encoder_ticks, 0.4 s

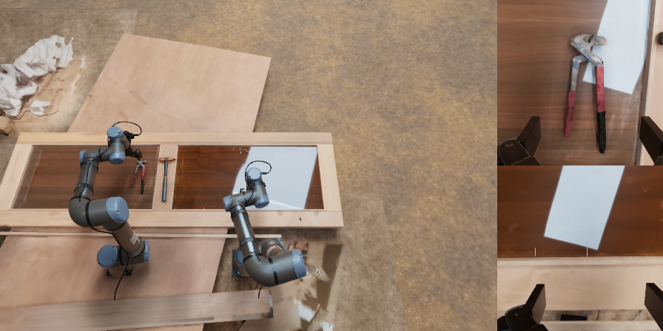R joints -74 -68 -128 -74 90 15, 337 -401 170, 0 0 -100, 0 -100 0, 87. L joints -80 -103 -96 -71 90 9, 580 329 176, 1 0 -100, 0 -100 0, 87. Camera -373 -358 1977, 45 -1 -89, 0 -100 1
1207,1280,588,1206,3075,2223,87,1140,879,955,1243,3074,2154,87

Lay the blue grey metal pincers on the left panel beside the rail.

done
